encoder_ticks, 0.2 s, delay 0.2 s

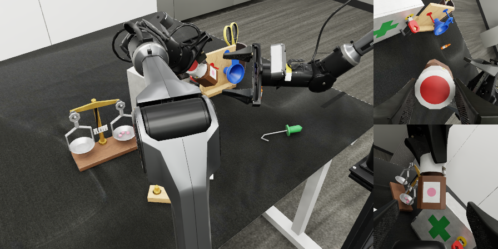R joints 28 87 -33 -27 -54 -22, 347 -83 245, 69 72 1, 58 -57 58, 91. L joints -21 104 -95 -46 52 12, 387 -1 282, 24 -76 -60, -41 -64 64, 46. Camera -143 470 685, 59 -50 -64, -65 -76 -1
2363,3033,1677,1740,1429,1802,91,1804,3234,969,1524,2644,2181,46

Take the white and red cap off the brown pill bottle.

2295,2966,1735,1747,1510,1851,92,1793,3230,977,1546,2641,2184,35
